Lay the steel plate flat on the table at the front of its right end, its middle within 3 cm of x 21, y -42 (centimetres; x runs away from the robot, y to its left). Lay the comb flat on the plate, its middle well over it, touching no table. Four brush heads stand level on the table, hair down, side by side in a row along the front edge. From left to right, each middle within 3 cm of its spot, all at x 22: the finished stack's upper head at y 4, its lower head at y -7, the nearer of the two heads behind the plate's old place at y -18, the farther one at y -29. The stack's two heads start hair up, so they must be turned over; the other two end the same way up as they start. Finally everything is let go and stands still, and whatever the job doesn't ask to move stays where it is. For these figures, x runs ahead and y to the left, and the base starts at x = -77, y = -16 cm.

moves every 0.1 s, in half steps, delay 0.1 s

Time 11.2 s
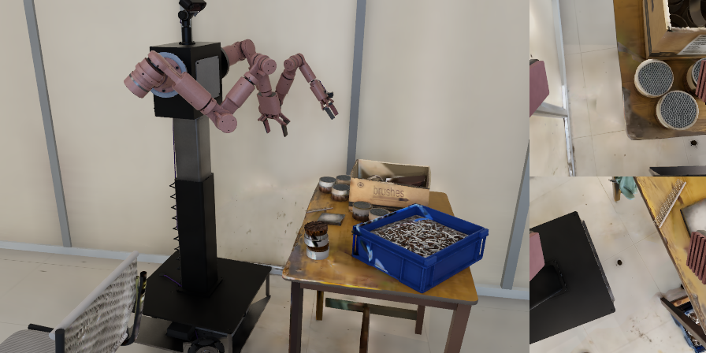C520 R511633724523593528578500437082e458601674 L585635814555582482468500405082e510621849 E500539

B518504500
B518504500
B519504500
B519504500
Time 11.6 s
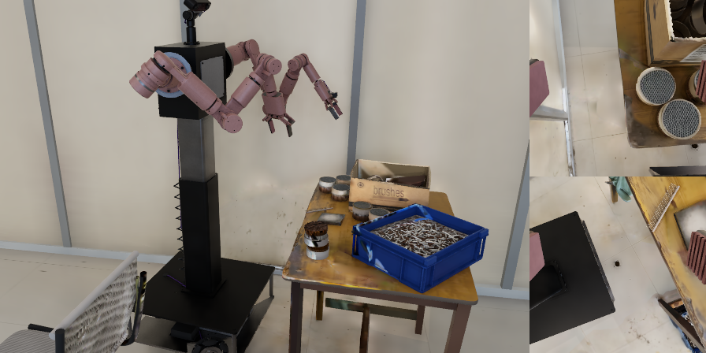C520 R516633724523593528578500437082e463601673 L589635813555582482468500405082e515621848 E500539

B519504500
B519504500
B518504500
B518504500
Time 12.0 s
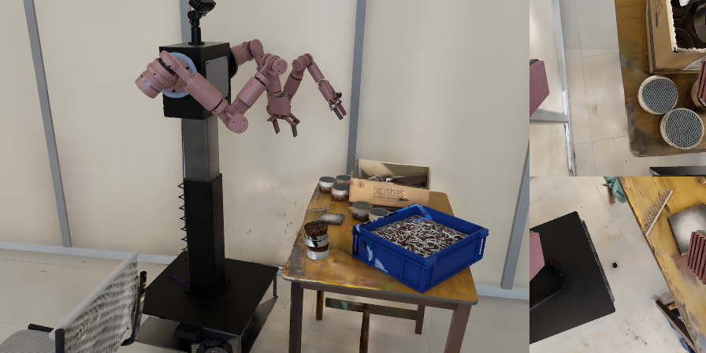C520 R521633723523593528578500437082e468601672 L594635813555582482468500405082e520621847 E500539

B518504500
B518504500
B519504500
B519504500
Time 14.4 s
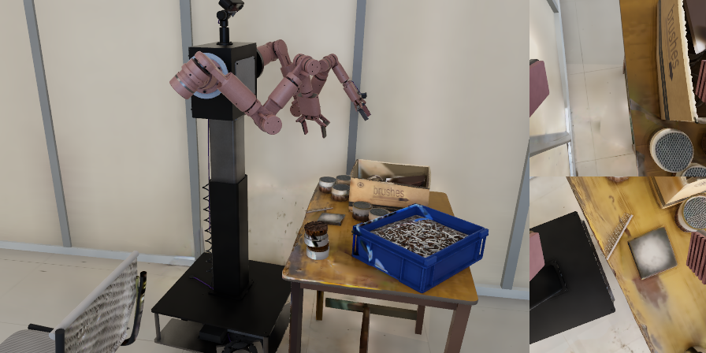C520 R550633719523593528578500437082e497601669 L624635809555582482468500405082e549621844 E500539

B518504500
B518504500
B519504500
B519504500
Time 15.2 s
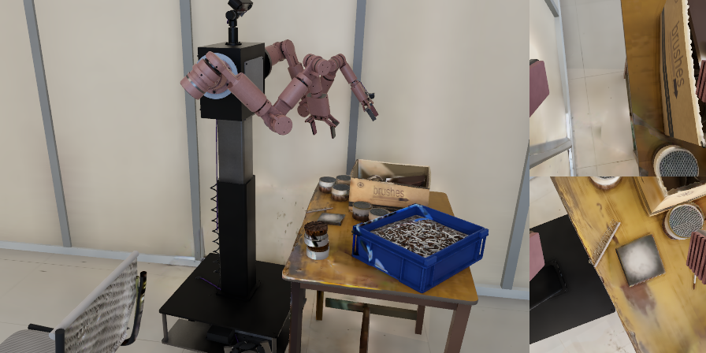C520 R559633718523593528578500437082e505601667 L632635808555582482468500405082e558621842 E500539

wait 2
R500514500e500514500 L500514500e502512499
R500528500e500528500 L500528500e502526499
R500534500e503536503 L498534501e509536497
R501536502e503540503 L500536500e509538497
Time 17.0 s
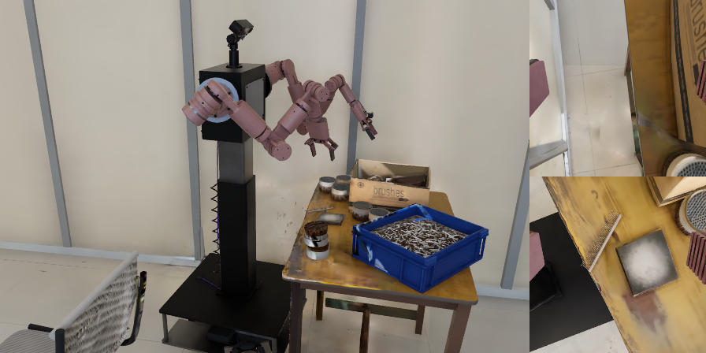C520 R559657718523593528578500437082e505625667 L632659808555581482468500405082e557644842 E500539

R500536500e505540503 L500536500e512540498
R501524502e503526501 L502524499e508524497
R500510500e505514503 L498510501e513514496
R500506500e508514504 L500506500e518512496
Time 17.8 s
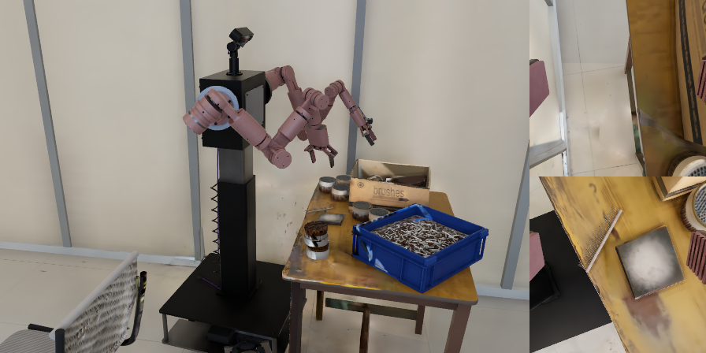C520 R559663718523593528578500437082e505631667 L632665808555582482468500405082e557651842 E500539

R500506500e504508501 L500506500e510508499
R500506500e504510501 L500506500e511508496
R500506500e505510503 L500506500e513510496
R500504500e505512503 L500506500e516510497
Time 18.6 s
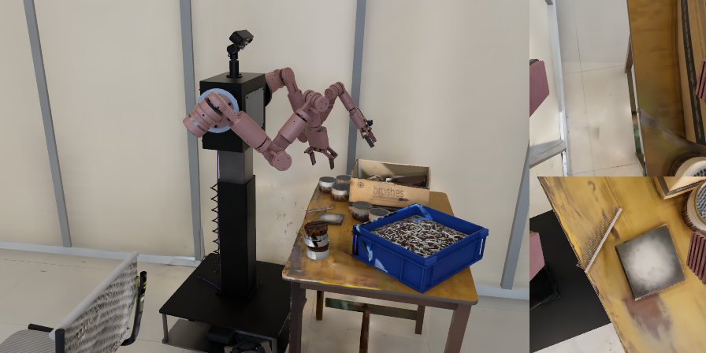C520 R559665718523593527578500437082e505634667 L632668808555582482468500405082e558653842 E500539

R500506500e503508501 L500504500e508506497
R500506500e503508501 L500506500e508508499
R500506500e504510501 L500506500e510508499
R500506500e504510501 L498506501e511510496
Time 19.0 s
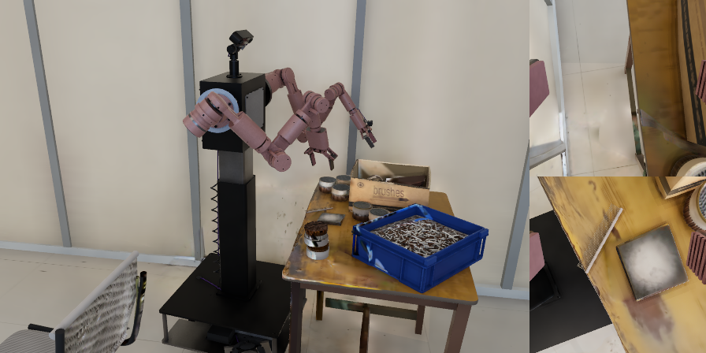C520 R559666718522593528578500437082e505634667 L632668808555581482468500405082e557654842 E500539

Re505508503 Le513508496
Re505508503 Le516506497
Re507506502 Le516506497
Re507506502 Le516506497
Re506506504 Le516506497
Le516506497
Le516506497
Le516506497
Le516506497
R500516506500508500481
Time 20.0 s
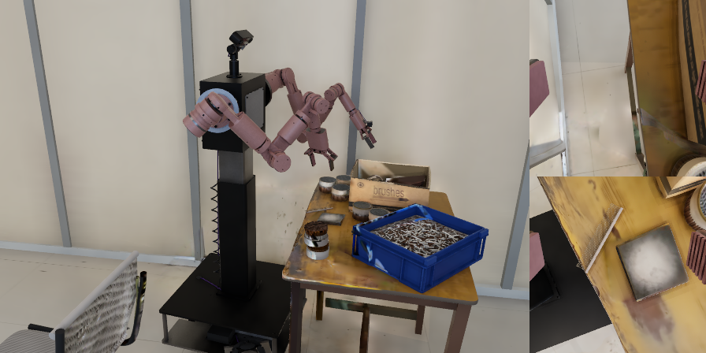C520 R559667718522593528578500437082e504635668 L632669808555582482468500405082e557654842 E500539

R501532510500516500481
R501566521498530501487
R501596534498544501500
R497606537499546503500
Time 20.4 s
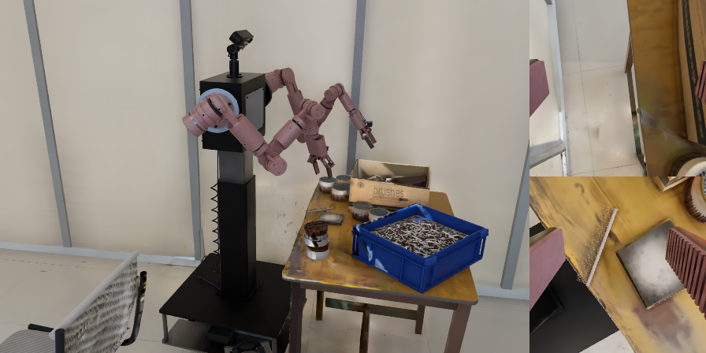C520 R560677721528593522564499423062e499639670 L632669808555582482468500405082e557654842 E500539

R497604537499546503500e461520523
R496574527499532503500e482508510
R496546514498518501500
R500520506500510500500
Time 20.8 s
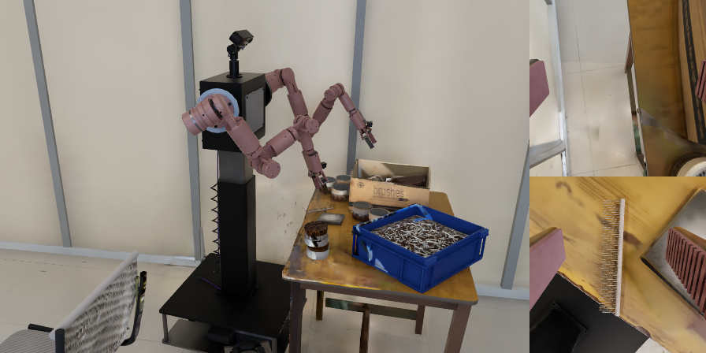C520 R560696727532594513539499408062e491643675 L632669808555582482468500405082e557654842 E500539

R498506501
hold
hold
hold
R498512501500500500474
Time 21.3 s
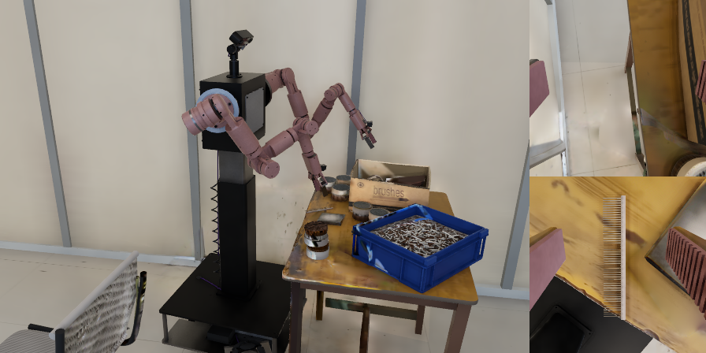C520 R559698728532594512537499407062e490643676 L632669808555582482468500405082e557654842 E500539

R496522499500500500474
R491544497500500500483
R489562497e491522473
R487558498e496518474
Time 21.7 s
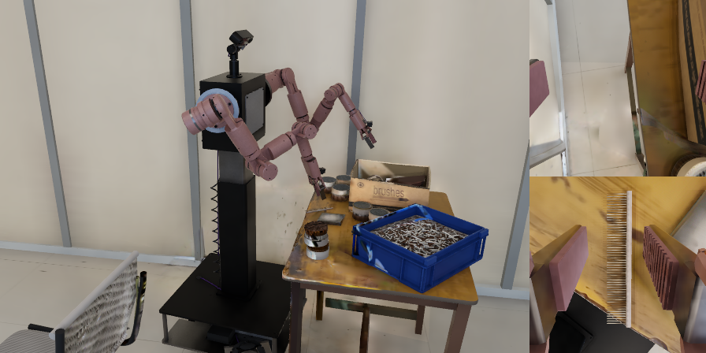C520 R559704729533594513537500407035e488645674 L632669808555582482468500405082e557654842 E500539

R492548494
R495536497
R497524499
R500514500
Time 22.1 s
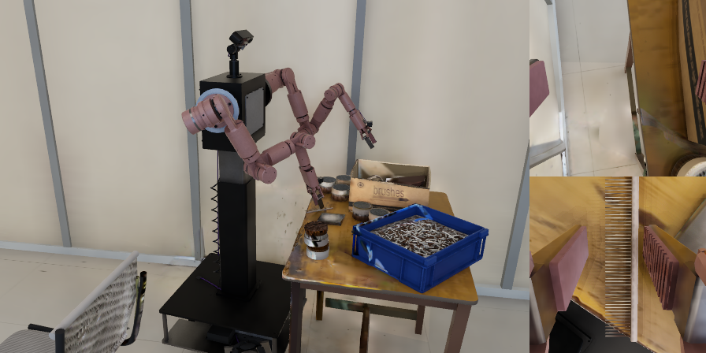C520 R557713728533594513537500407035e487648671 L632669808555582482468500405082e557654842 E500539

R499510498
R499504498500500500465e509500489
R498502501500500500465e510498491
R500500500500500500478 B500500500
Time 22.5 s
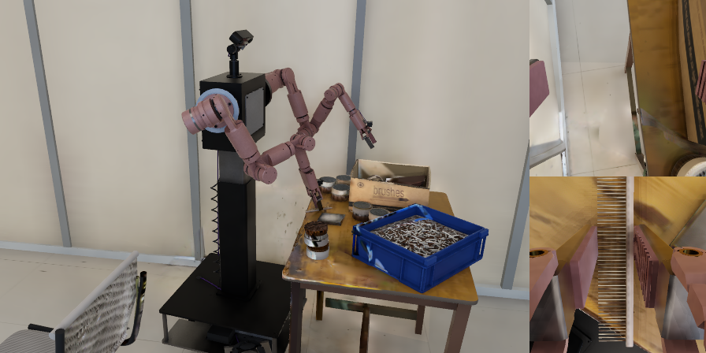C520 R557715728532594513537500407023e487648670 L632669808555582482468500405082e557654842 E500539

R500500500500500500479
R500502500500500500479
hold
R500492500
R499484498
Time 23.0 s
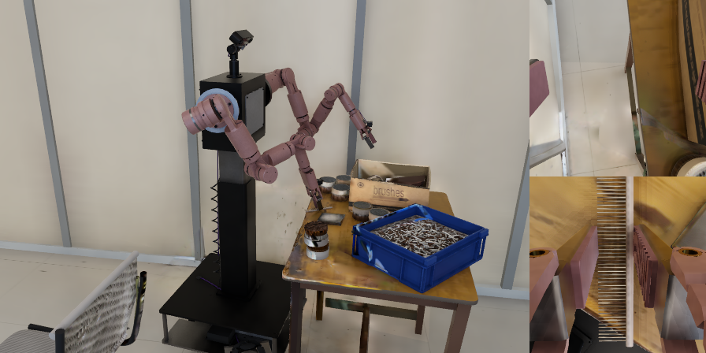C520 R557714728532594513537500407023e488648670 L632669808555582482468500405082e557654842 E500539

R501470497
R501460497
R500468500
R500478500501502502490e518488496
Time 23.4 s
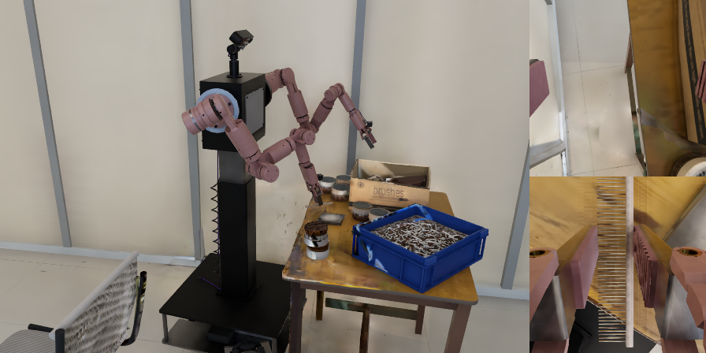C520 R557708727532594512537499407023e489647670 L632669808555582482468500405082e557654842 E500539

R502490499e517490494
R504498499
hold
hold
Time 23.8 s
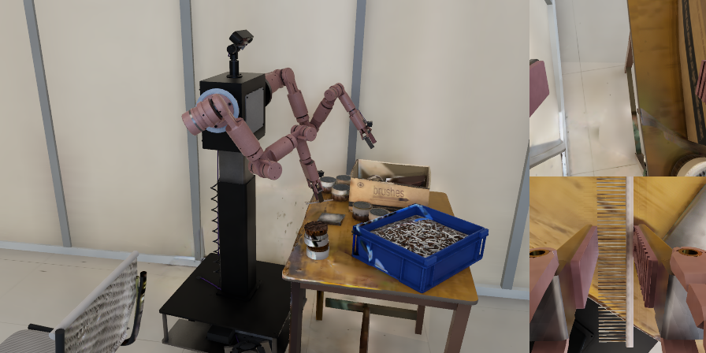C520 R557705728532594513536500407023e491646669 L632669808555582482468500405082e557654842 E500539

hold
R504498488500498500490
R509496476
R522494451499494498490
R529490429499492498490
R534488417497492499490
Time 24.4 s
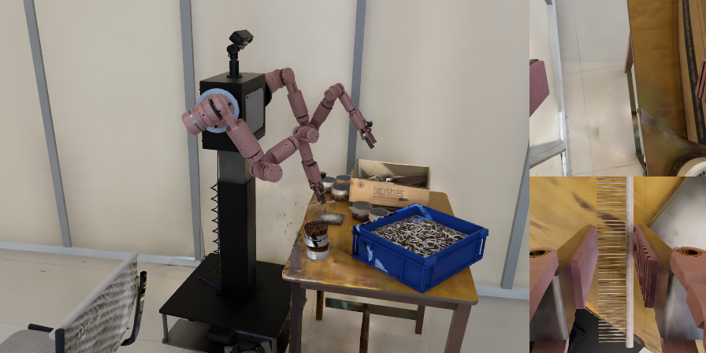C520 R560704720532594514540500408023e493647663 L632669808555582482468500405082e557654842 E500539

R532488418498492501490
R525492441500496500490
R517496463
R507500483
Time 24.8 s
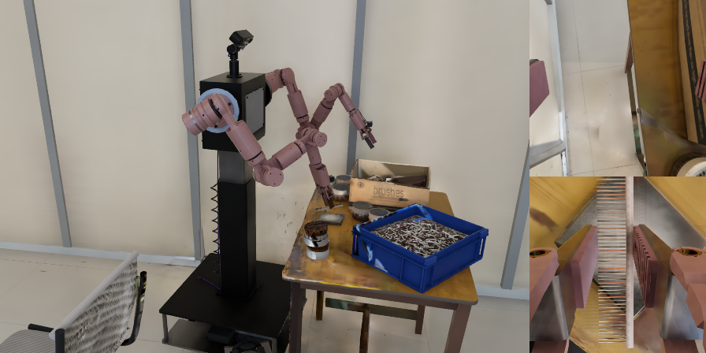C520 R565702705531594514544499410022e496648653 L632669808555582482468500405082e557654842 E500539

R501500496
hold
hold
hold
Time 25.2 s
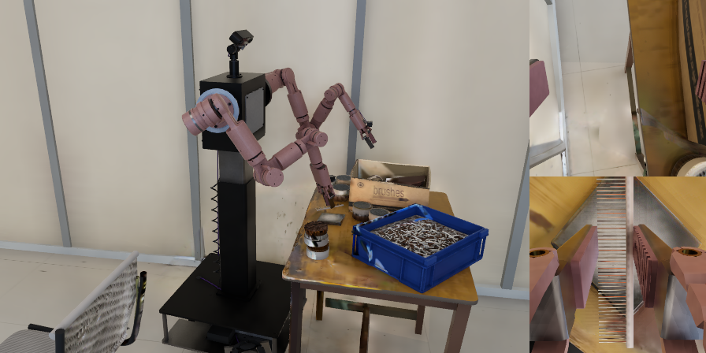C520 R566702705531594515544499410022e496648652 L632669808555582482468500405082e557654842 E500539

hold
R502510499500498500490
R501520497
R499534496500496500490
R498544494
R498536494
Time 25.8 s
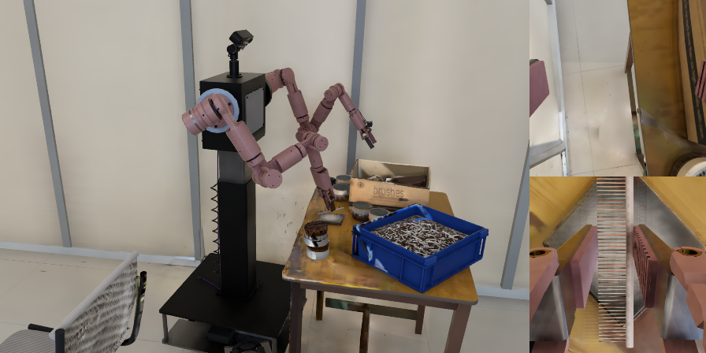C520 R567706704531594516546500411022e495649651 L632669808555582482468500405082e557654842 E500539

R499528498
R500518500
R498510501
R500504500500498500517
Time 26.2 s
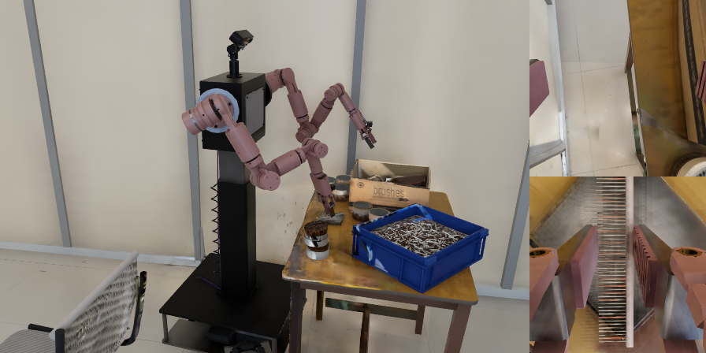C520 R566712704531594516546500411022e493651650 L632669808555582482468500405082e557654842 E500539

R499502498500498500517
R499502498500500500515
hold
hold
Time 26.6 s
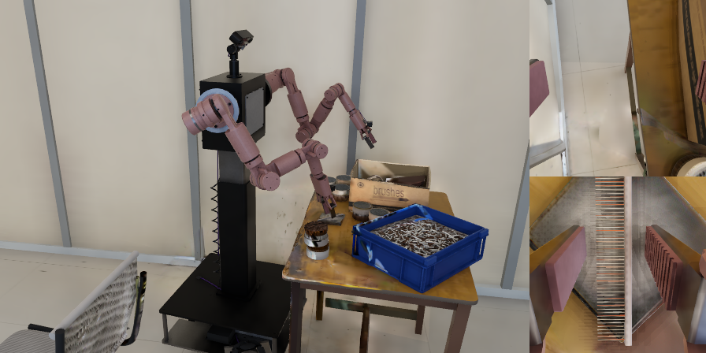C520 R566712704531594516547500412038e493651650 L632669808555582482468500405082e557654842 E500539

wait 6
R500490500500500500511
R500482500500500500511
R504474507502494499515
R505468515503486497509
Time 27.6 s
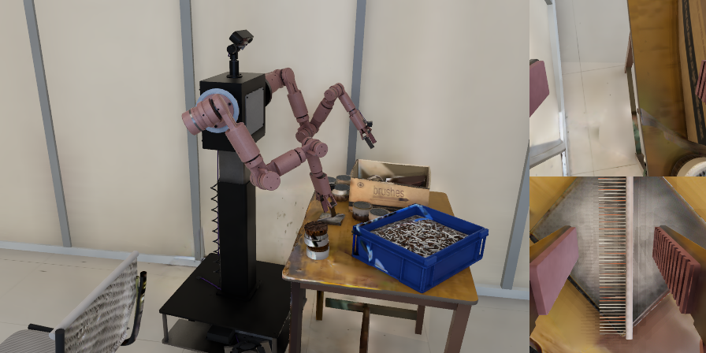C520 R566711704530594516547499412047e493651650 L632669808555582482468500405082e557654842 E500539

R511480526508470493505
R514496537511454490500
R515504539511448490500
R518506541511446490500
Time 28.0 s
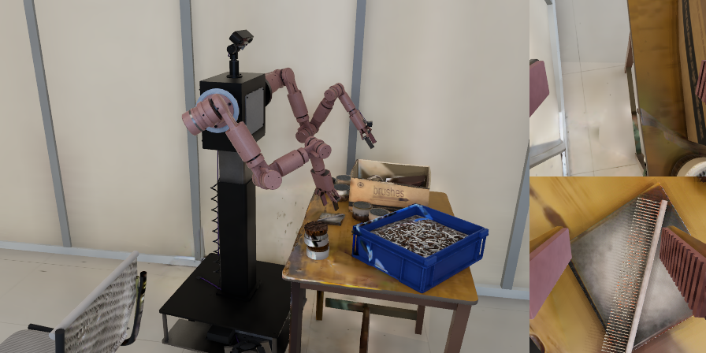C520 R568706711529591531570502429056e496649646 L632669808555582482468500405082e557654842 E500539

R516506541513448489500
R514506537511450490500
R510516524509466495500
R508522516506482498500
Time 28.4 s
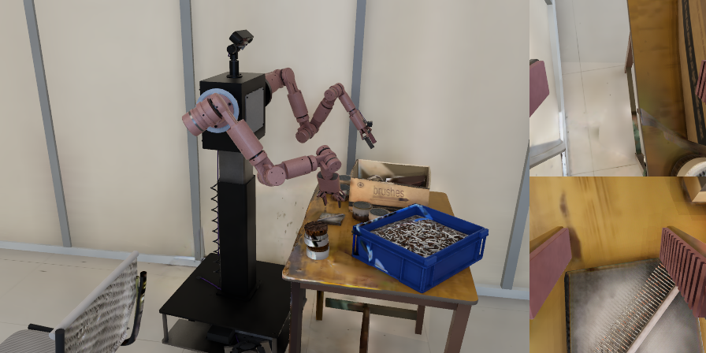C520 R571708719521586547591500460056e499646644 L632669808555582482468500405082e557654842 E500539

R503528508502492499500
R499532503
R498524501
R498514501
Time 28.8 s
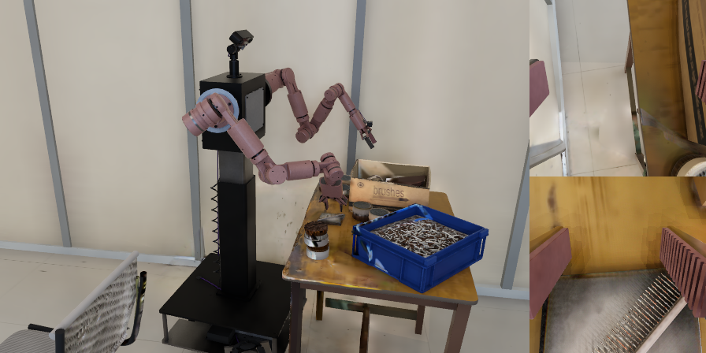C520 R573714720518584551594500467056e501645646 L632669808555582482468500405082e557654842 E500539

R500506500
hold
R499502496
R497502491
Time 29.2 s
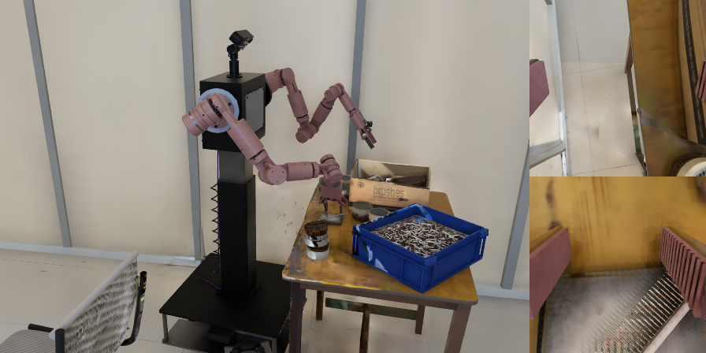C520 R572715721518584551594500467056e500645646 L632669808555582482468500405082e557654842 E500539

R492500477
R489500466
R484502453
R481502443
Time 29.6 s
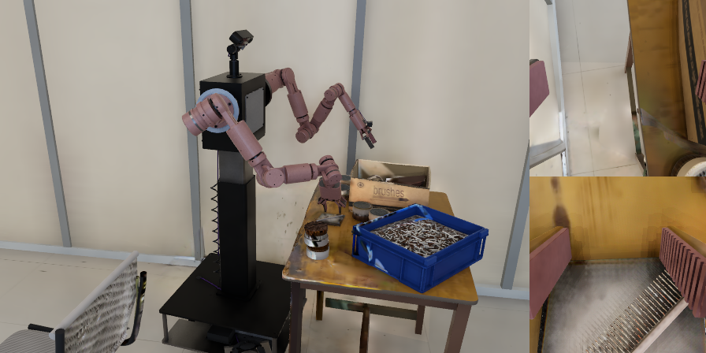C520 R570714716518584552595499468056e498647641 L632669808555582482468500405082e556654842 E500539

R481502443
R482504445
R483504447
R483504447
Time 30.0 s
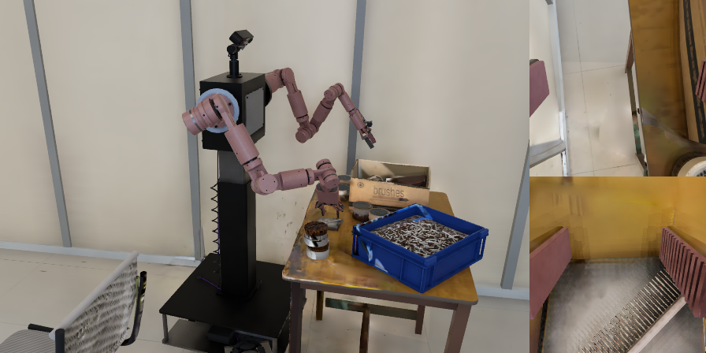C520 R567714706518583552595500467056e494650633 L632669808555582482468500405082e556654843 E500539

R483504447
R483502447
R483502447
R481504447e471510468
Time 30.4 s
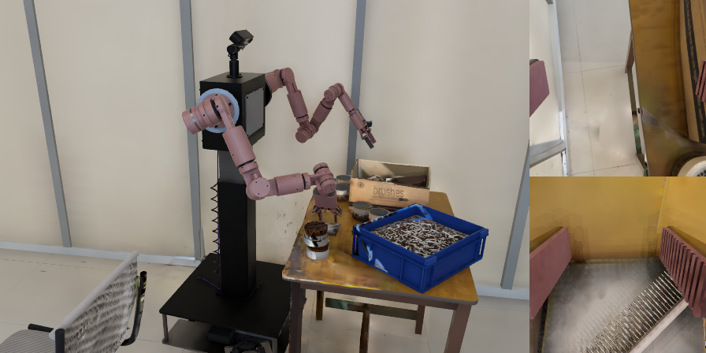C520 R563714694518584552595500468056e489652623 L632669808555582482468500405082e556654843 E500539

R483504455e475508475
R488502462
R491502473
R495502485
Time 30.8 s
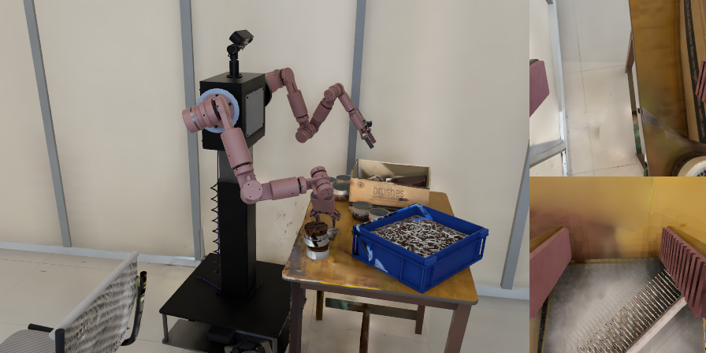C520 R560714686518584552594500467056e485653618 L632669808555582482468500405082e556654843 E500539

R498502494
hold
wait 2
R501496502
R501492504499502498500
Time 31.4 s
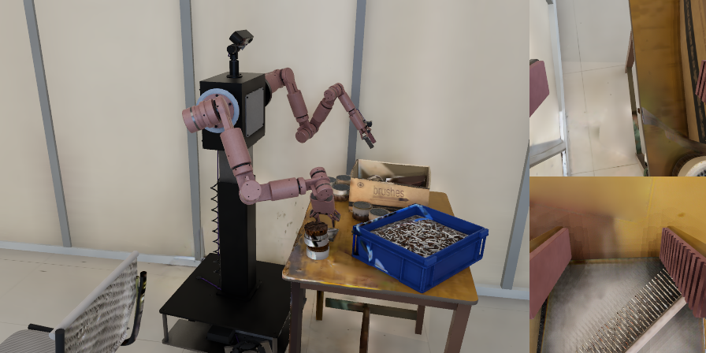C520 R560714684518584552594500467056e485653617 L632669808555582482468500405082e556654843 E500539

R502474506
R502458506497500499500
R501448497486496490526
R497444490478492484526
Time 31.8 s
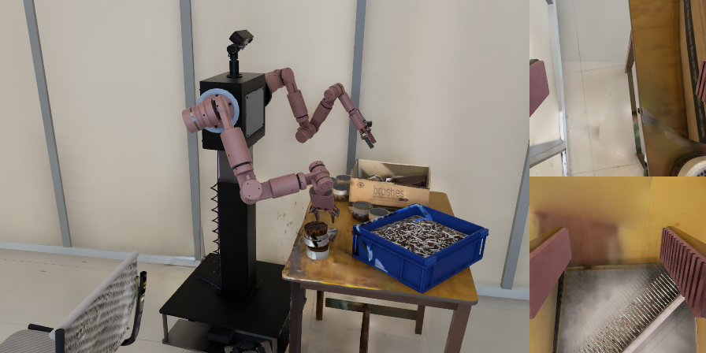C520 R559708684520585549594497467060e486652616 L632669808555582482468500405082e556654843 E500539

R490452482465488478517
R489464474455484471500
R488464475453482467500
R487464473452482467500
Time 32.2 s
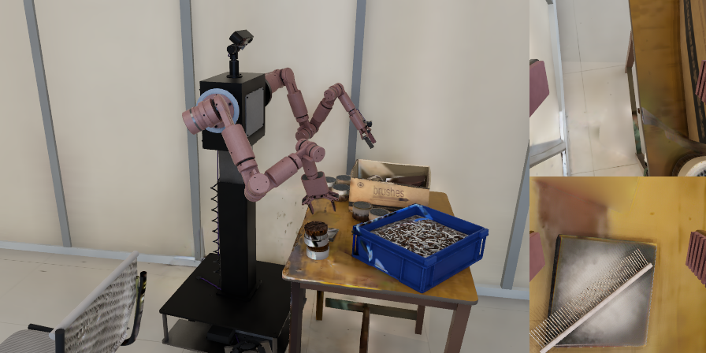C520 R557699679532591525594472481081e489648614 L632669808555582482468500405082e556654843 E500539

R485470473452482469500
R486472469452482469500
R476482466451478472500
R472492461451478472500
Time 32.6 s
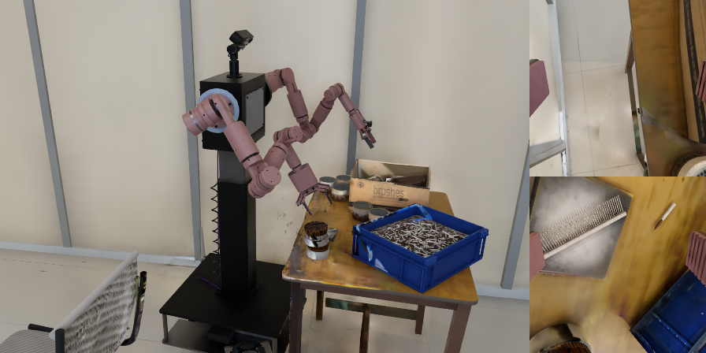C520 R553693670552585496585448509081e493646616 L632669808555582482468500405082e556654843 E500539

R468502454450476474500
R461510450448474477500
R462508447450476476500
R464508449450476476500
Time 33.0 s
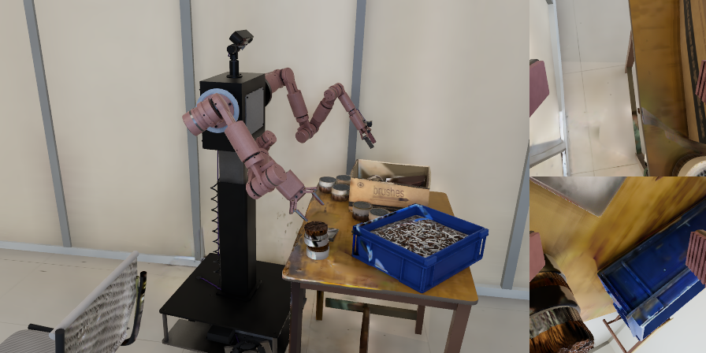C520 R547692659571567477569443545081e491646615 L632669808555582482468500405082e556654843 E500539

R464510447448476477500
R462512449448476477500
R461512450450476476500
R460510448448476477500
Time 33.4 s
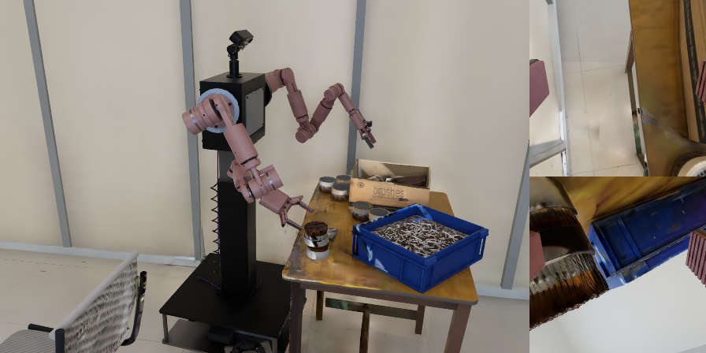C520 R540694648584544469551454573081e486648613 L632669808555582482468500405082e556654843 E500539

R462510447448476477500
R462510447448476477500
R466510452453478479500
R467510458458480482500e454512481
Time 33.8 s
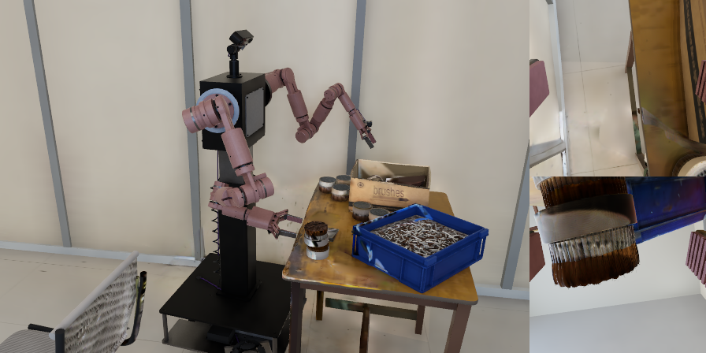C520 R531695636596513475526483595081e478652610 L632669808555582482468500405082e556654843 E500539

R478508471470488486500e464508486
R486506482483494493500
R493502492493496498500
hold
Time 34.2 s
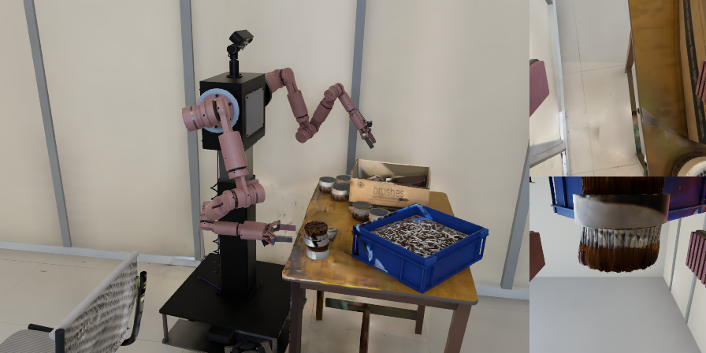C520 R527696630598499482518500598081e471653607 L632669808555582482468500405082e556654843 E500539

hold
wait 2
R510502499
R523504499
R543506496
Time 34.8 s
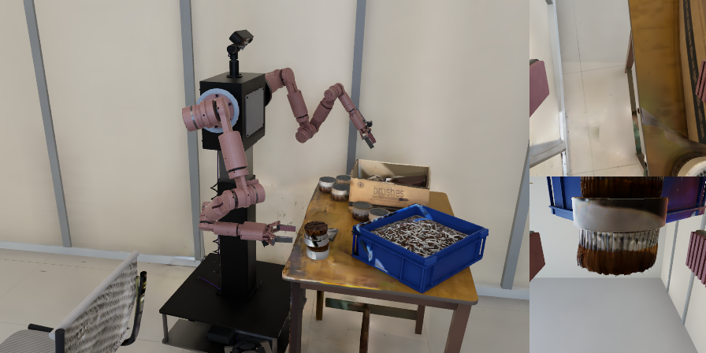C520 R528697630599500483517501599081e472653607 L632669808555582482468500405082e556654843 E500539

R559508493
R554506493
R547504495
R534502495
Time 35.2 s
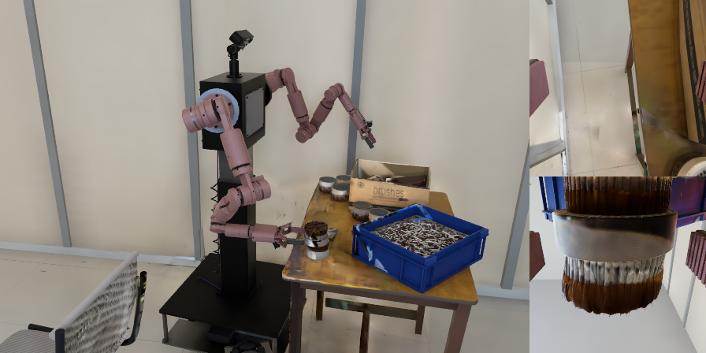C520 R539699629599500483517501599081e476651607 L632669808555582482468500405082e556654843 E500539

R526500496
R518502496
R510500499
R504500499501498497460
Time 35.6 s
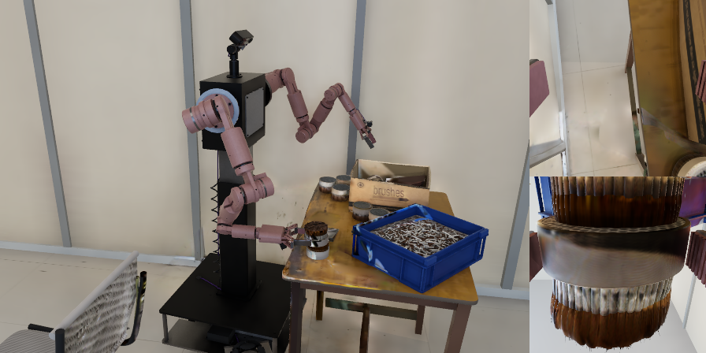C520 R544699628599500483517501599081e479649606 L632669808555582482468500405082e556654843 E500539

R502500499499498498460
R500502500500500500460
R500500500500500500460
R500500500500500500460
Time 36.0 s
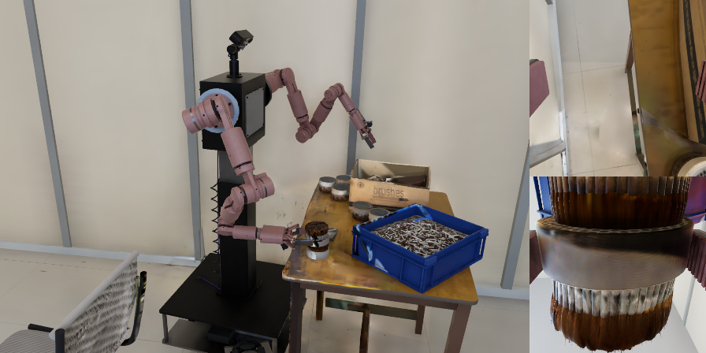C520 R545699628599499483517500599079e479649606 L632669808555582482468500405082e556654843 E500539

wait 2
R500496500
R500490500
R496476501
R492464501
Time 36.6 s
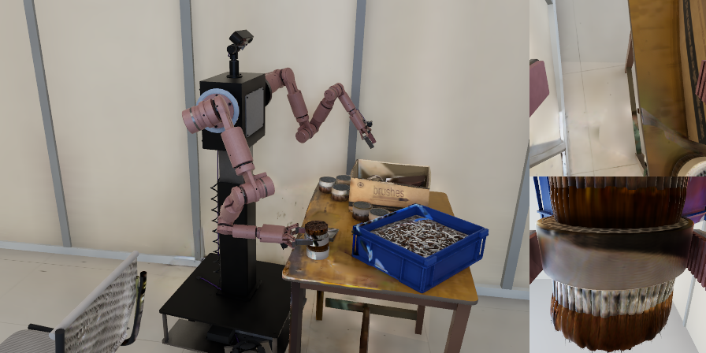C520 R544697628599499483517500599079e479648606 L632669808555582482468500405082e556654843 E500539

R490470503
R492478502
R496490499
hold
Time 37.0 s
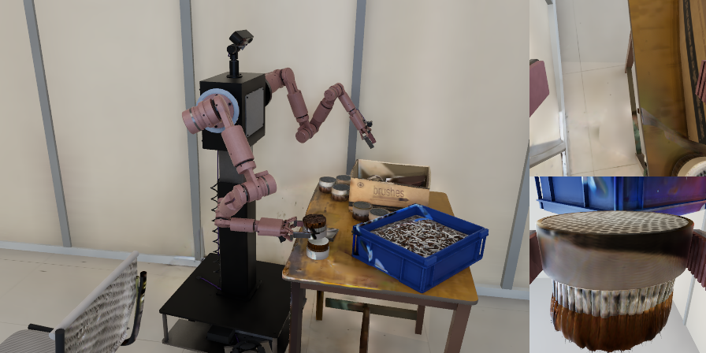C520 R542692628599499483517500599079e481646603 L632669808555582482468500405082e556654843 E500539

hold
hold
R503500510509500501490
R504500520517498501490
R509498539534494500490
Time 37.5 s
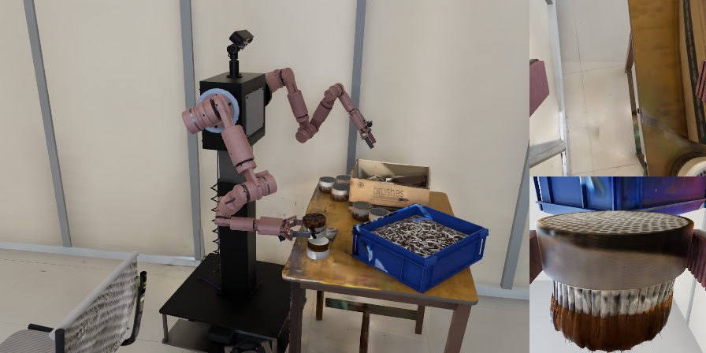C520 R542691629599500483517498599079e481646603 L632669808555582482468500405082e556654843 E500539

R514496556550492498490
R516496568559492500490
R517496577565490500490
R519496578567490499490
